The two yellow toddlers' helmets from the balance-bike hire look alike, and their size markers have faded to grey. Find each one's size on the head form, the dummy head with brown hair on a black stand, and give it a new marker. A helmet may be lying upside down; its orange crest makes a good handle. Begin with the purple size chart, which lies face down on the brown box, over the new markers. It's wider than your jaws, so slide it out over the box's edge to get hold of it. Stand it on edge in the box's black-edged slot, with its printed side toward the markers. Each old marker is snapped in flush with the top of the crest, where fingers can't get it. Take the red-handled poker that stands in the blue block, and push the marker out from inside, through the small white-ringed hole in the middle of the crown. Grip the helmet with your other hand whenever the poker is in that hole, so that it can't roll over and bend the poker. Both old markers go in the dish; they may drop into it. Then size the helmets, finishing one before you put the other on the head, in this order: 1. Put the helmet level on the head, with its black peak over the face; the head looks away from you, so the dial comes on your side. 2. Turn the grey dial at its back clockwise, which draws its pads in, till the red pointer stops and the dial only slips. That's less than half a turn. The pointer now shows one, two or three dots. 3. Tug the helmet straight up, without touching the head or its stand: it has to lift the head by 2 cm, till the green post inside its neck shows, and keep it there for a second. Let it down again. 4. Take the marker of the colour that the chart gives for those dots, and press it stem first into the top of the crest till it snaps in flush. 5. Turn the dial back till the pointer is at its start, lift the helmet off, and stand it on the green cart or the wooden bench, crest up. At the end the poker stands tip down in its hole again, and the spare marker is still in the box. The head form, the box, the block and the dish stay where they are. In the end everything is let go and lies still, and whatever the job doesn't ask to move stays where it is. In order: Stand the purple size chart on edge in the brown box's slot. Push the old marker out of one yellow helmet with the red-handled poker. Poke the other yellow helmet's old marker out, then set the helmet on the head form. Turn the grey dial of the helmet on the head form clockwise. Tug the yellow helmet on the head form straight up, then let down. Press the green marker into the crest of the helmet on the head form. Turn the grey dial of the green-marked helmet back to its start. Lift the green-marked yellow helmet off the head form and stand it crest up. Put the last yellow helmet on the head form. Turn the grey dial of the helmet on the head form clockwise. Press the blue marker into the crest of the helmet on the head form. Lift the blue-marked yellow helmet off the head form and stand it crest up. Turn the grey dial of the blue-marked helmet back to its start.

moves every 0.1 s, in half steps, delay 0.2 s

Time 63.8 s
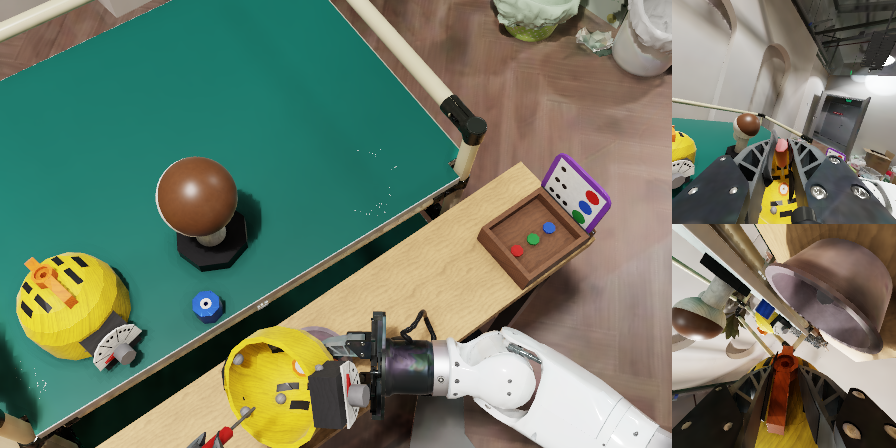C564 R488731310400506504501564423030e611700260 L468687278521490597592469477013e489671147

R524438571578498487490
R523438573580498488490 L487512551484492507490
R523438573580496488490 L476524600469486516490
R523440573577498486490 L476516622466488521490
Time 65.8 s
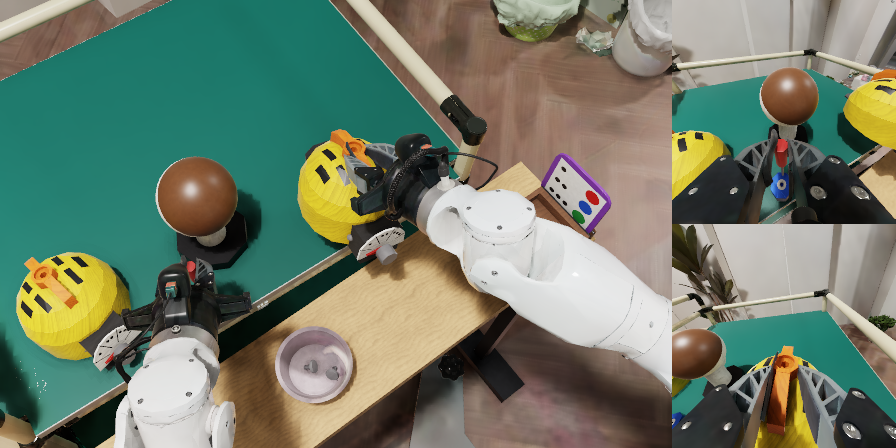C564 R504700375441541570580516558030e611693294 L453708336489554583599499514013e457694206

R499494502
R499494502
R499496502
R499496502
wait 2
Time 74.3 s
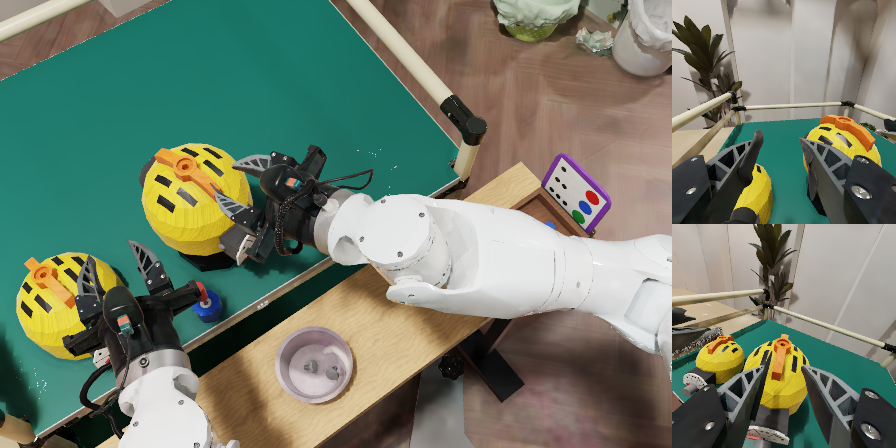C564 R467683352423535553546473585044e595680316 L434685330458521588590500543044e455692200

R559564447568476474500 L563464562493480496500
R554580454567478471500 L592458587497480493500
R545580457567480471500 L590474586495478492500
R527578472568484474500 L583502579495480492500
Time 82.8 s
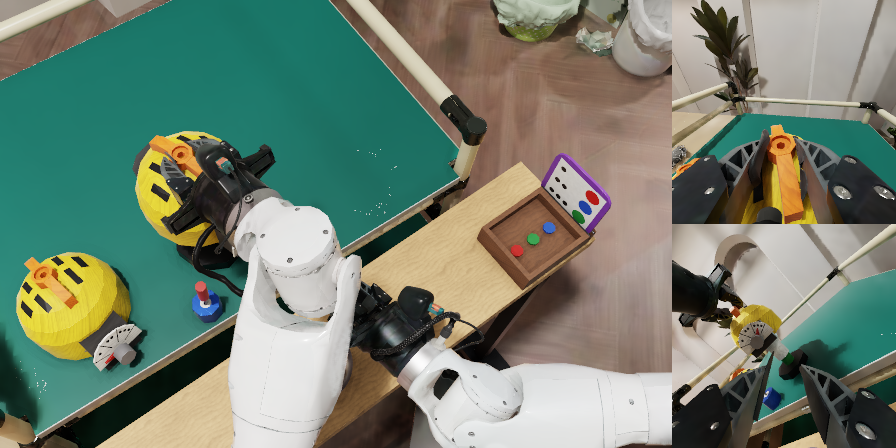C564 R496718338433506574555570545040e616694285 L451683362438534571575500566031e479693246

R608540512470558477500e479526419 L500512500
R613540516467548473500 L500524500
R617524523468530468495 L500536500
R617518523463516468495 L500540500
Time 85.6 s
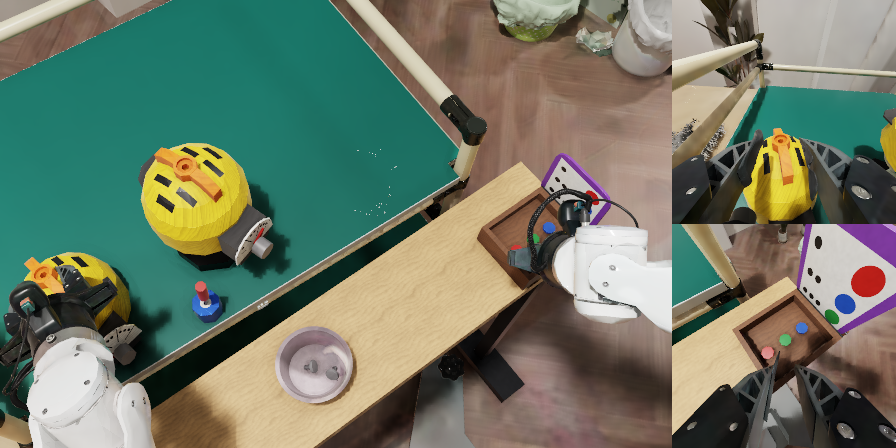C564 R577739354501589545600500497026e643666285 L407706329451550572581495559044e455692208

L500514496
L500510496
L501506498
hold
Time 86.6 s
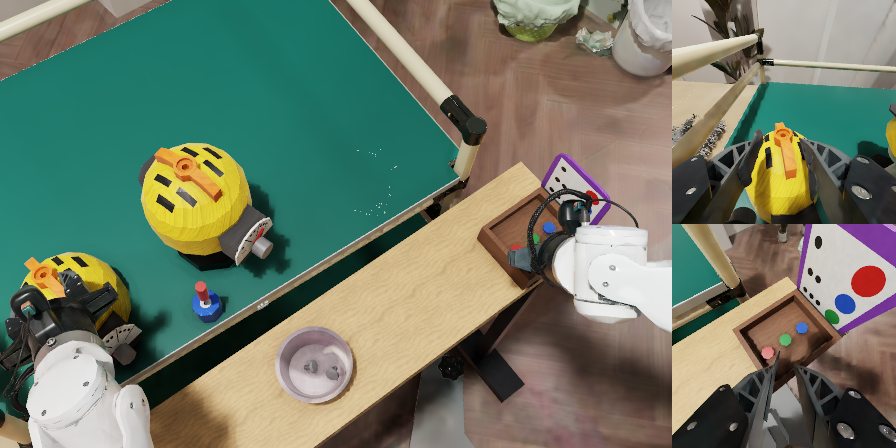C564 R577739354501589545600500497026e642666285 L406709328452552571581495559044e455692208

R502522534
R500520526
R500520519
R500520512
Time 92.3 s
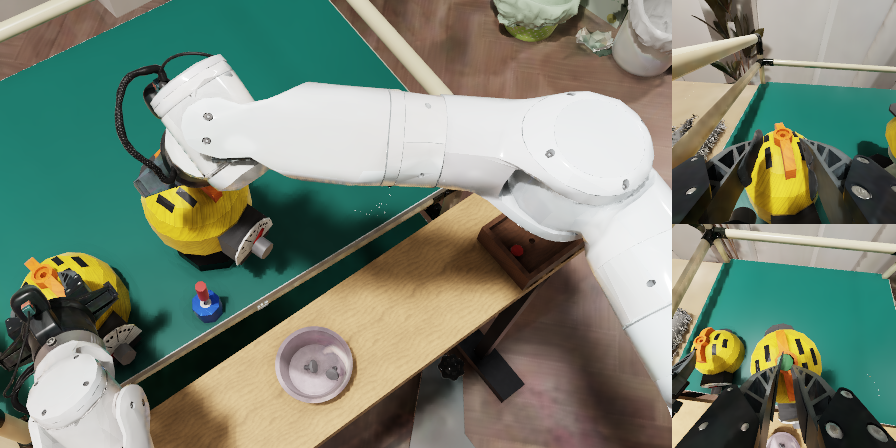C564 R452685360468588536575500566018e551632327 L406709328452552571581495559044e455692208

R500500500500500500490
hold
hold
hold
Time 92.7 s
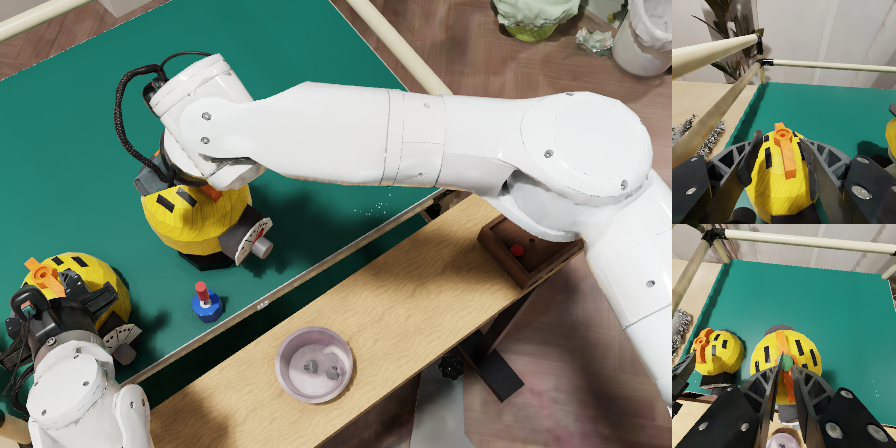C564 R451685360468587536576500566018e551632327 L406709328452552571581495559044e455692208

hold
R504496500499502497490
R509492501
R504492500
R500492500
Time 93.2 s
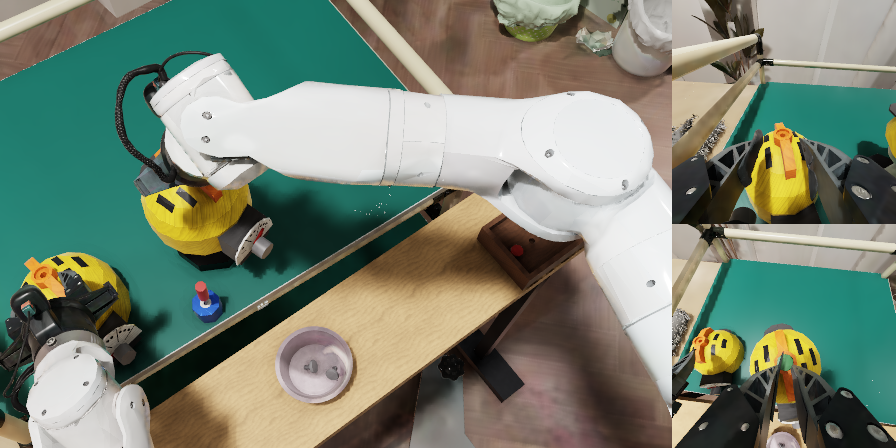C564 R452685360469588536576500565018e551632327 L406709328452552571581495559044e455692208

R500494500
R500494500
R499496502
hold
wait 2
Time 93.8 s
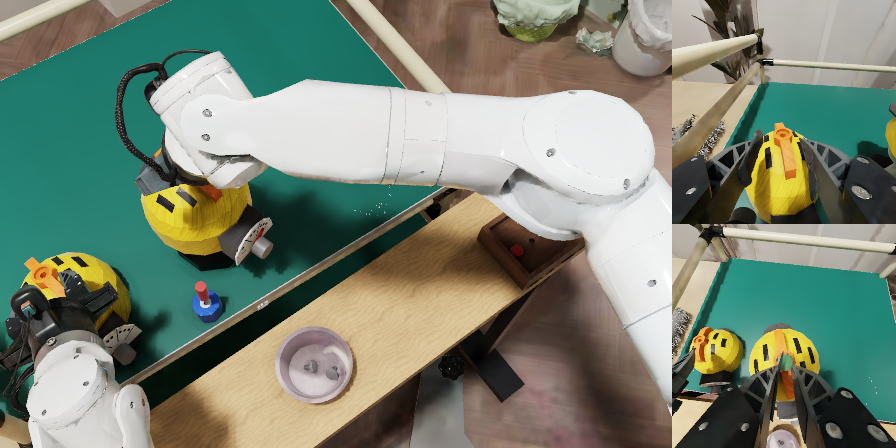C564 R453684360469588536576500565018e551631327 L406709328452552571581495559044e455692208

hold
R498498499
hold
R498502499
R498508499
R498512499e495490497
R498516499e495490497
R501510503
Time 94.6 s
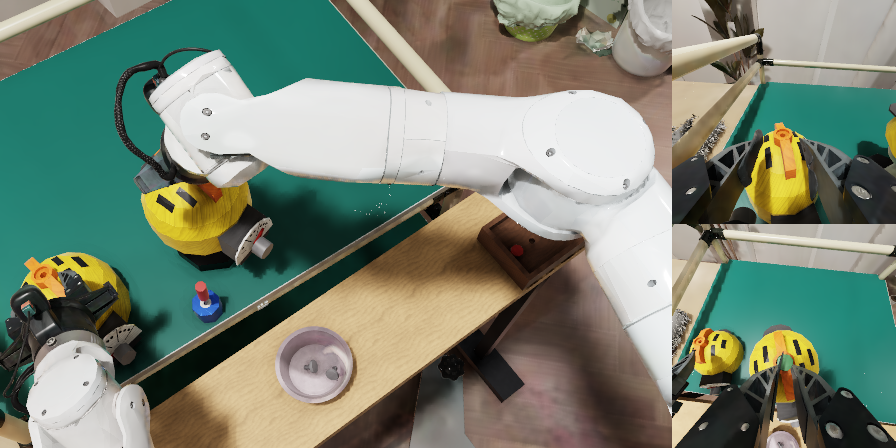C564 R452685361469588536576500565018e551631327 L406709328452552571581495559044e455692208

R499510502
R500506500
R500506500
R500506500
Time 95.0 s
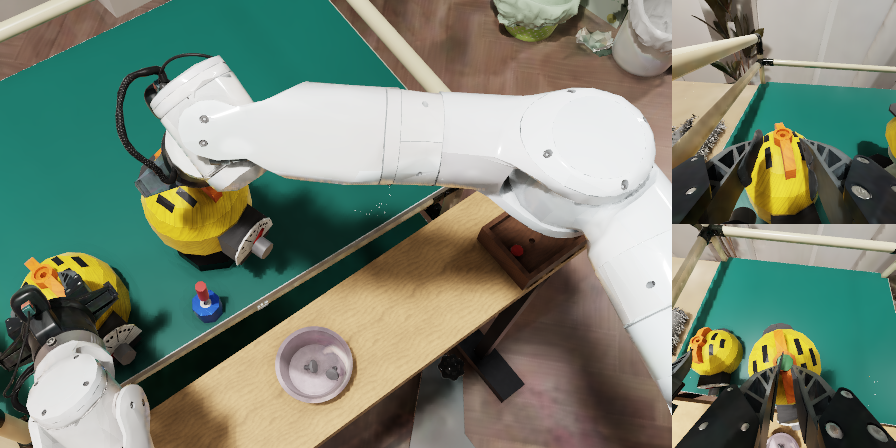C564 R452686361469588536576500565018e551630327 L406709328452552571581495559044e455692208

R500504500
R500504500
R500504500
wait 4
R500500500501500498514
R500500500501500498510
R501500498500500500507
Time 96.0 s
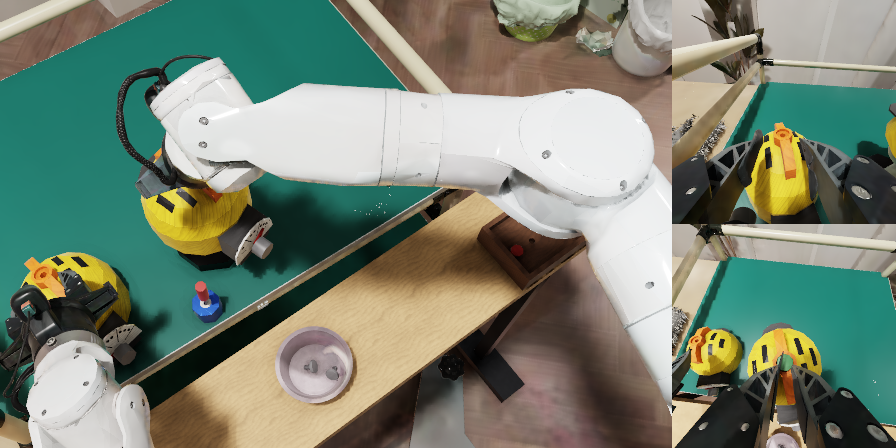C564 R452687361469588536576500565018e551630327 L406709328452552571581495559044e455692208

hold
hold
hold
R502484501
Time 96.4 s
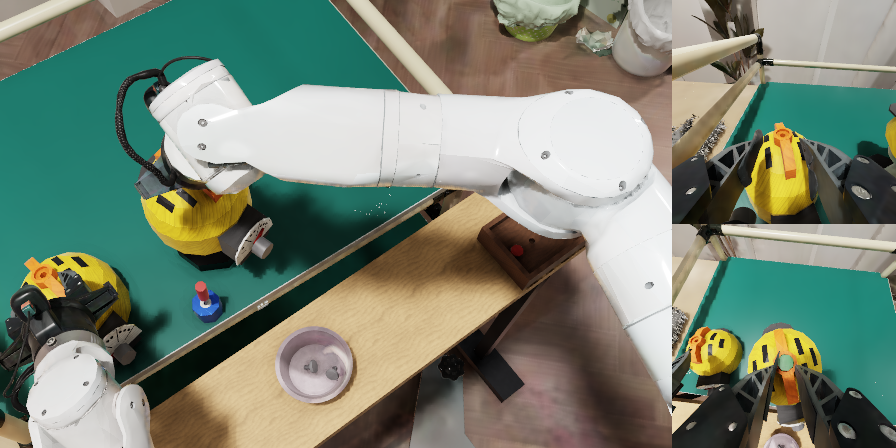C564 R452687361469588537576499565027e550630327 L406709328452552571581495559044e455692208

R503468499
R501470503500500500474
R500484504502500501474
R500496504502500501487
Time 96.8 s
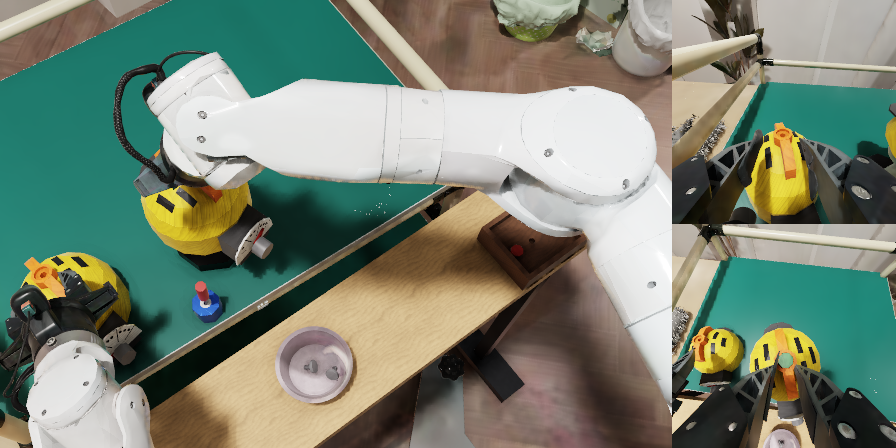C564 R452683360470588536576500565014e550629327 L406709328452552571581495559044e455692208

R499496502
hold
hold
R499506502
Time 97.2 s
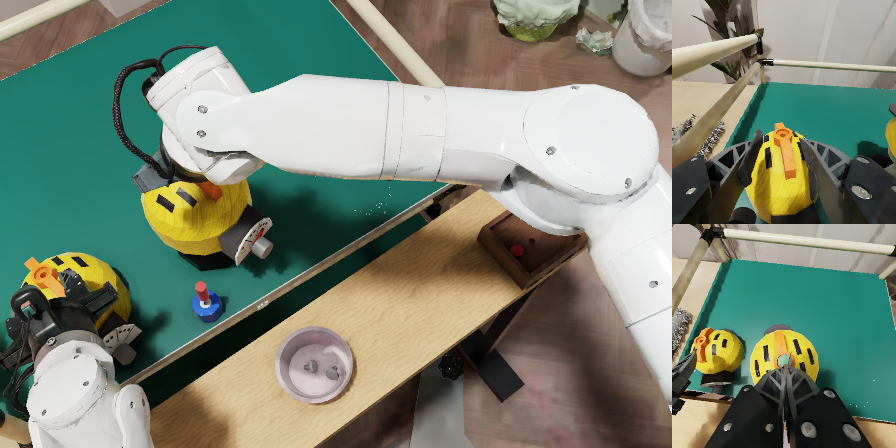C564 R452683360470588536576499565000e551629327 L406709328452552571581495559044e455692208

R499514502
R501520498
R501520498
R500516500
R500516500
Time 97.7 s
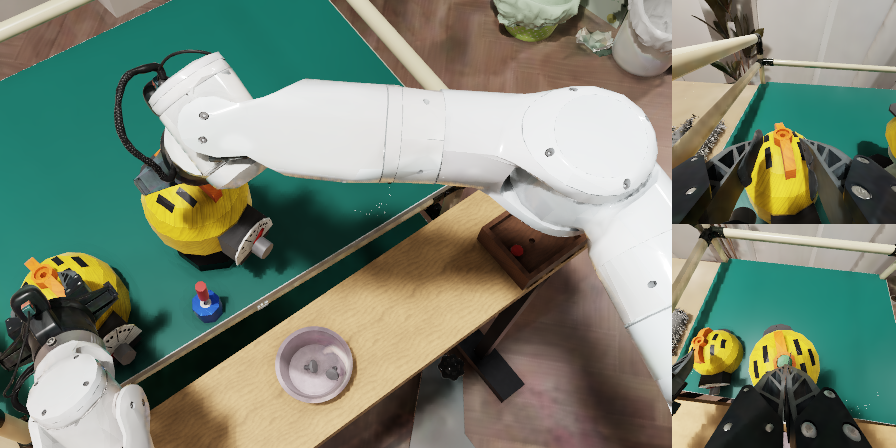C564 R452685361469588537576499565000e551630327 L406709328452552571581495559044e455692208

R501512498
R503512499
R503506499
R500504500
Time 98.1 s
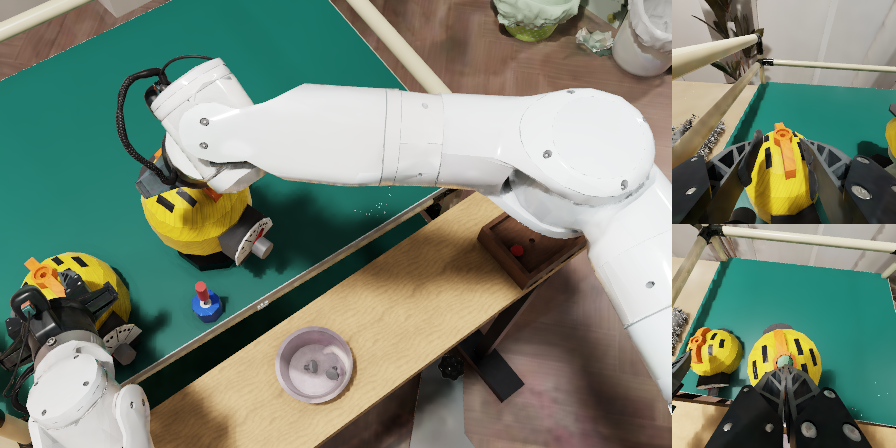C564 R452687361469588537576499565000e551630327 L406709328452552571581495559044e455692208

R500504500
R501504498
R501504498
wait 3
R502482497
R506460494502500504500
R523460481516496527500
R541472471529494548500
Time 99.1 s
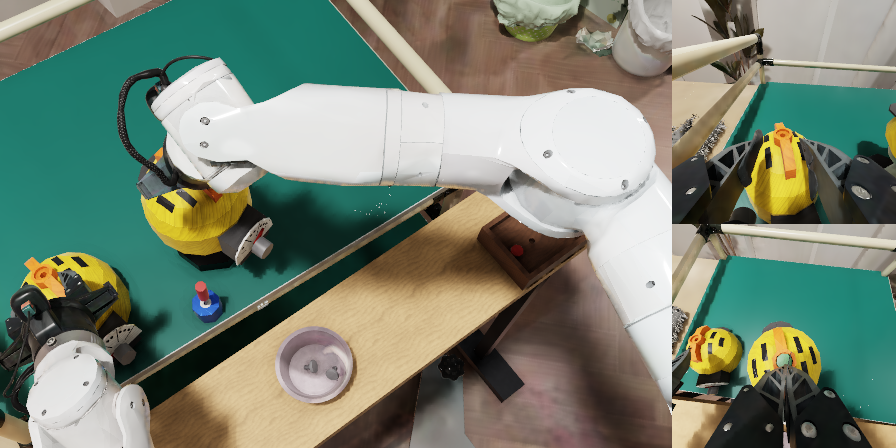C564 R453686360469588536576500565000e554631328 L406709328452552571581495559044e455692208

R560500448532488558500
R567514433532486562500
R572536429519494561514
R575552429506500558509e614594476
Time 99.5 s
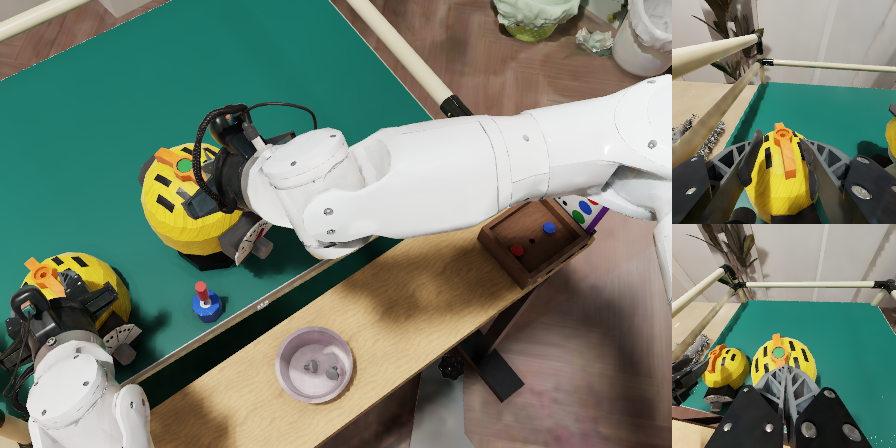C564 R461680356441561552572512568000e577637333 L406709328452552571581495559044e455692208

R577572432489508556526e594598466
R579592436472514556519
R563600452467514557523
R548606464466512559513
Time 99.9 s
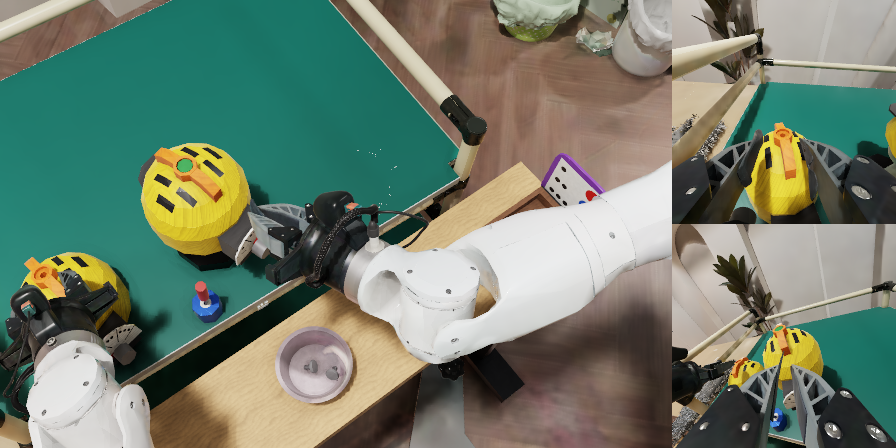C564 R475689344422528556563541566022e599654329 L406709328452552571581495559044e455692208

R525602490468510555507
R505598503471506550500e505612428
R497562512484506537500e506596429
R508550514486508522500
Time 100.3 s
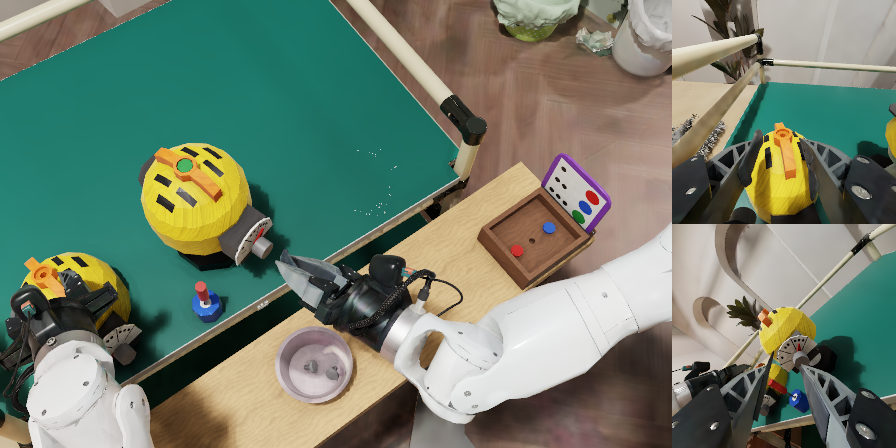C564 R481708337417503556535580548040e604672319 L406709328452552571581495559044e455692208

R501516510495504511500
R500504507
R497494505
R498496503
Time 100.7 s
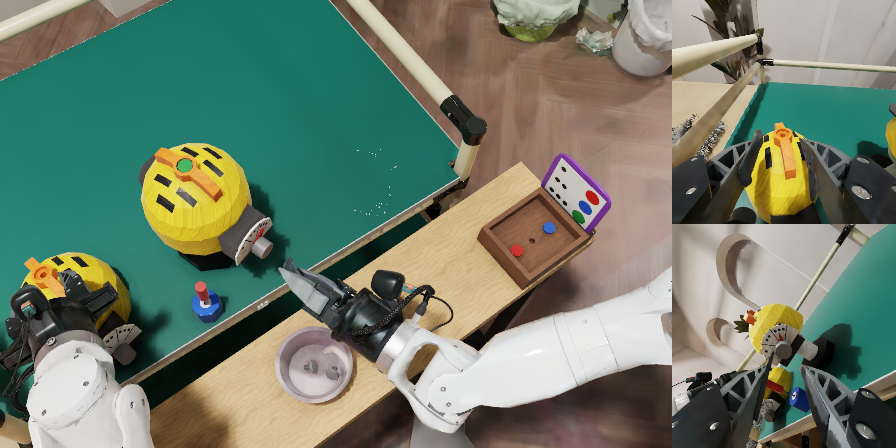C564 R482715339419499559529586542040e605682311 L406709328452552571581495559044e455692208

R500496504
R500496504
R499496502
hold
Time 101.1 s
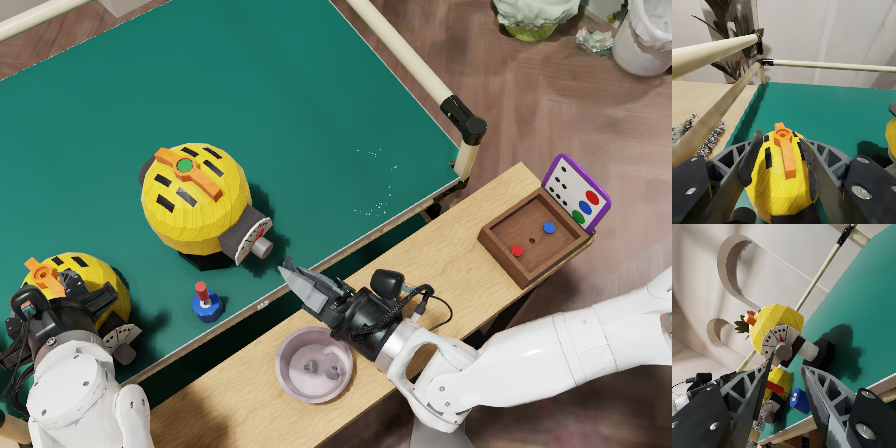C564 R482715339419498559529586542040e604683311 L406709328452552571581495559044e455692208

hold
R485500512
R470500522
R466498524
R472498523499500502500e487524480
R477498519e494526475
R485506517
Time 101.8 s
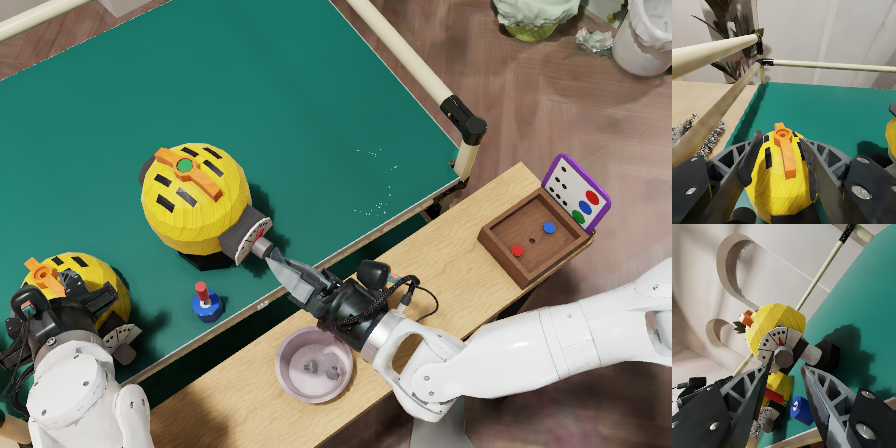C564 R477714343419498559528586543040e601684312 L406709328452552571581495559044e455692208

R492504509500500500460
R496502502500500500460
R500500500500500500474
R500502500498500499477
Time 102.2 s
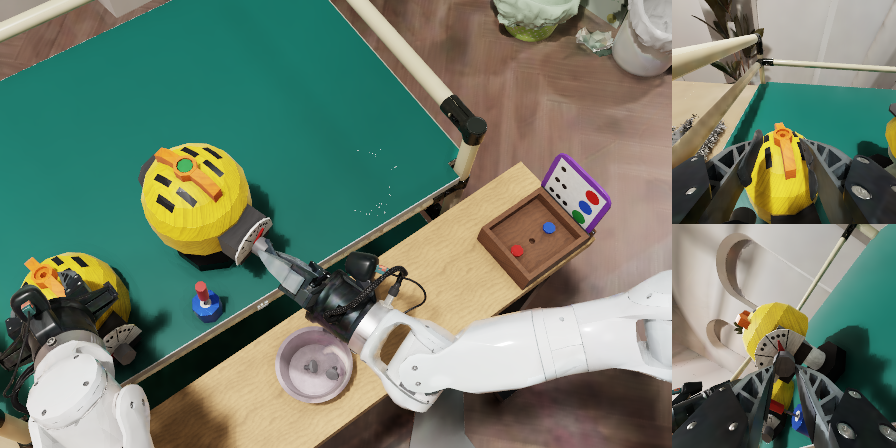C564 R474715345419497559528586542025e599687309 L406709328452552571581495559044e455692208

R502502501498500499477
R502502501500500500477
R500502500531502477490
R500502500561502455490
R500502500570502447490e493484519
R502502501573500446490e499494506
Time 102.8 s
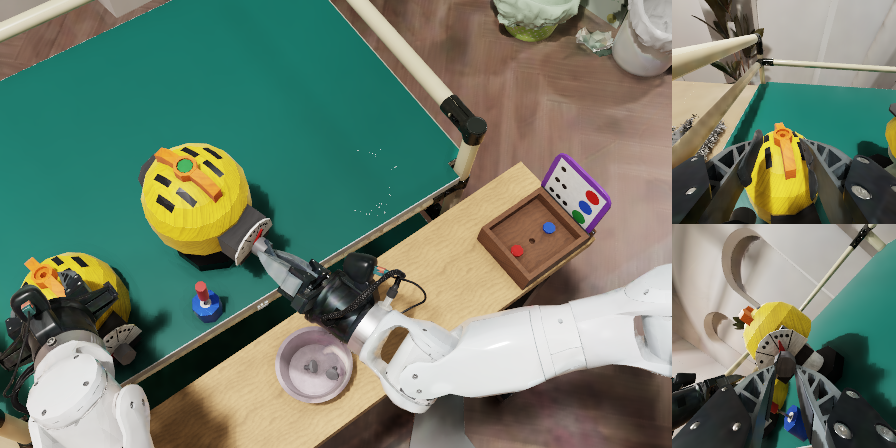C564 R474714345420498559538575554024e598686311 L406709328452552571581495559044e455692208

R502502501573502446490
R500500500572502448490
R500500500570502447490
R500500500572502448490
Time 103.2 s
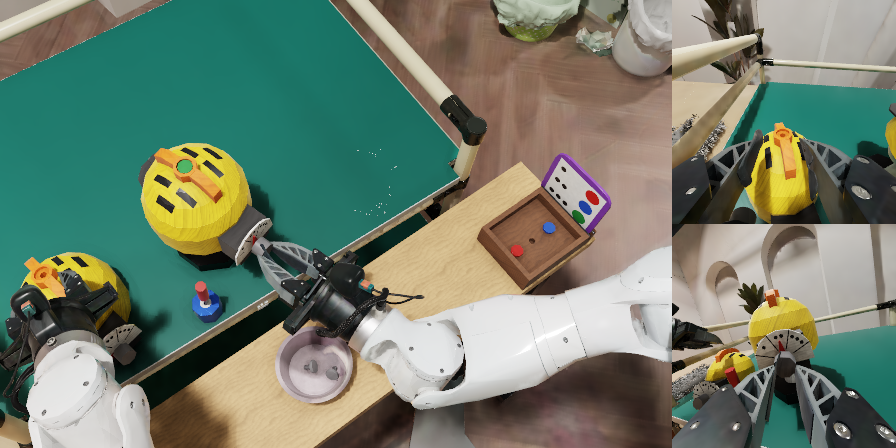C564 R474715345419497559558518580024e597682314 L406709328452552571581495559044e455692208

R500500500572502448490e497492508
R500500500572502448490e499494506
R500500500570502447490
R500500500570502447490
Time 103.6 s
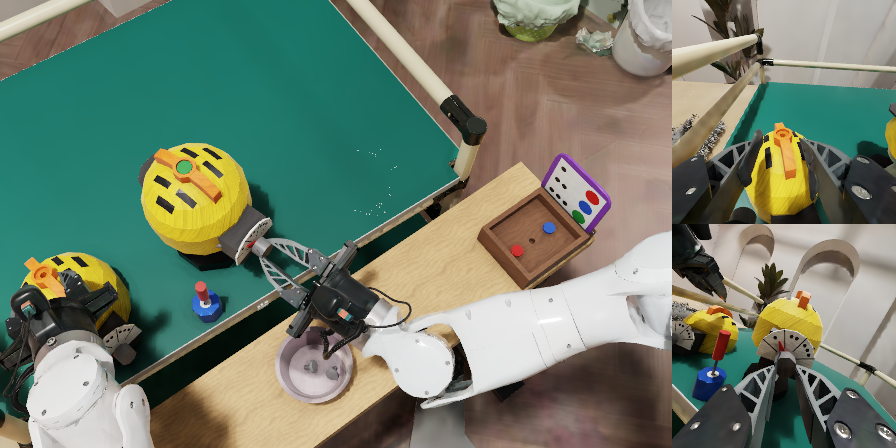C564 R474715345419497559553454571024e595680317 L406709328452552571581495559044e455692208

R500500500572502448490
R498500499572502448490
R498500499541500469490
R498500499510498492490e503500499
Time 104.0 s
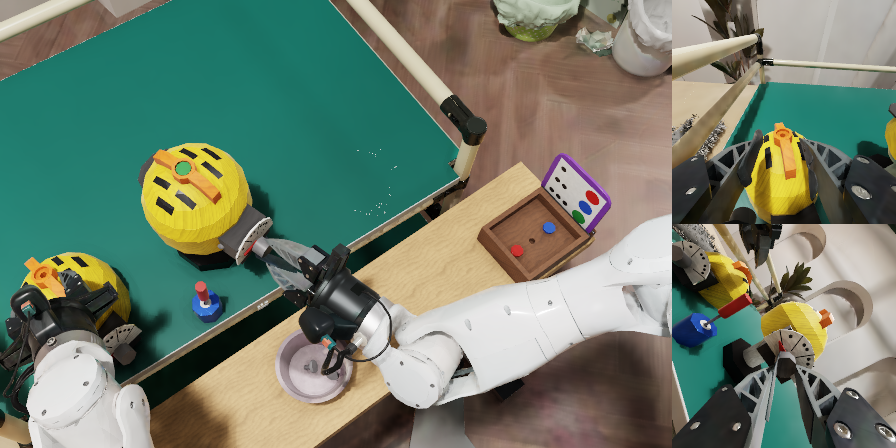C564 R474715345420497560527409532024e593677320 L406709328452552571581495559044e455692208

R499500497500498500517e506506494
R499502497500500500517
R499500497500500500515
hold
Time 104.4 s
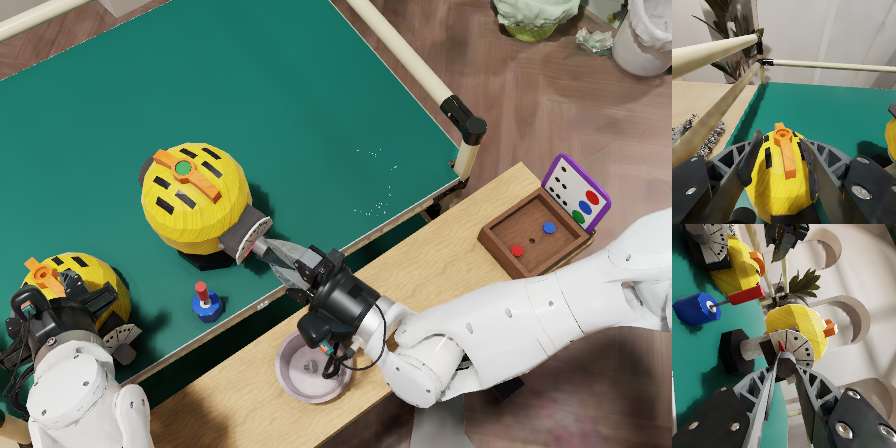C564 R474715346419497559519404521031e593675321 L406709328452552571581495559044e455692208

hold
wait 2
R515502488
R531502477
R543504472
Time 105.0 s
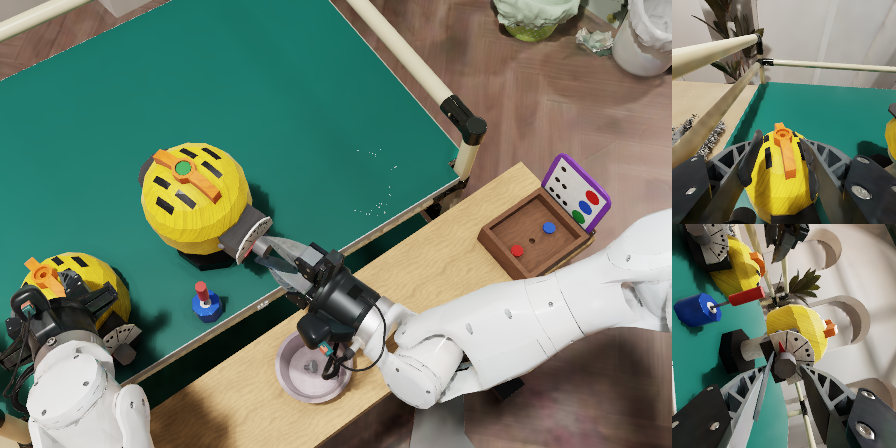C564 R474714345419497559519404521040e594675321 L406709328452552571581495559044e455692208

R541504471
R525504482
R509502494
hold
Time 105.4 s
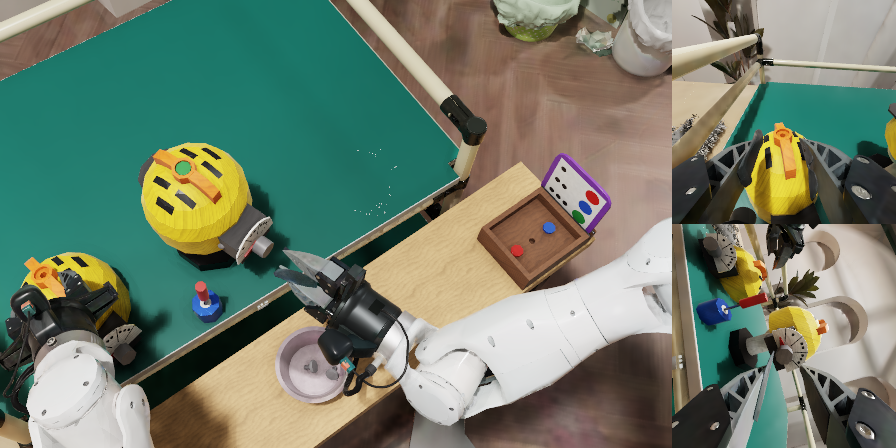C564 R481715339419497559519404522040e598675320 L406709328452552571581495559044e455692208

hold
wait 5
R506462499468500511500
R510426495438502520500
R498398496428504529500
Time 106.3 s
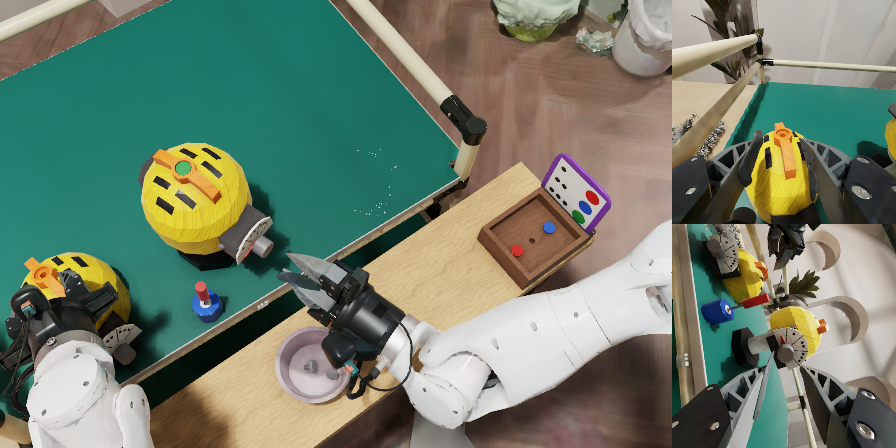C564 R482715339419500559520405526040e600674320 L406709328452552571581495559044e455692208

R484400499428506529500
R467404515430510530500
R455408524431514528500
R440416533435516528500e455528500
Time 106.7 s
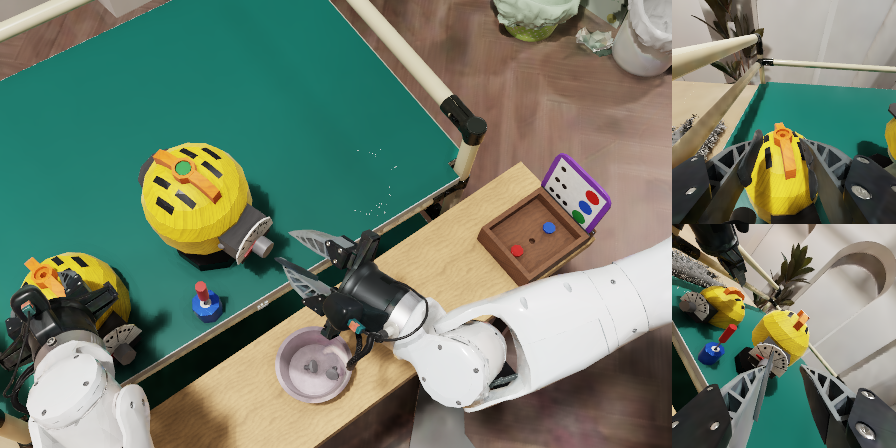C564 R482699340421517559536435567040e607669320 L406709328452552571581495559044e455692208

R432422538440516529500e440536498
R427458549454514525500
R425478560469512523500
R442496544480508513500
